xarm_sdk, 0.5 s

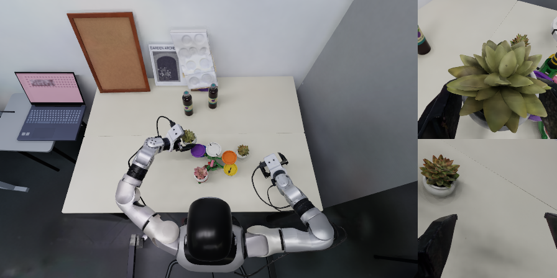R 338 -251 142, 83 12 -54, 37 -85 38, 82. L 384 98 230, 43 -79 -44, -87 -49 1, 59. Camera -9 14 1030, 44 1 -90, 3 -100 1
right.set_servo_cartesian([338.3, -251.5, 142.0, 144.9, -48.5, 51.6])
right.set_gripper_position(841)
left.set_servo_cartesian([383.6, 98.0, 230.1, 178.4, -63.8, -59.4])
left.set_gripper_position(614)

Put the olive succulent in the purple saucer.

right.set_servo_cartesian([338.1, -251.4, 141.7, 144.9, -48.5, 51.5])
right.set_gripper_position(850)
left.set_servo_cartesian([360.4, 74.3, 229.5, 178.4, -61.4, -65.8])
left.set_gripper_position(194)
